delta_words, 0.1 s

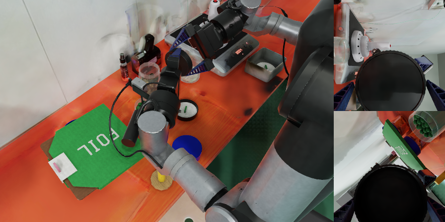R 39 548 654, -80 27 -54, 52 77 -38, 92. L 34 550 644, 20 0 98, 0 -100 0, 103. Camera 772, 0 77 64, 100 0 0

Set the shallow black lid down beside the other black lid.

R tipaway 0 close 18 L left 8 up 1 near 12 tipaway 0 open 1
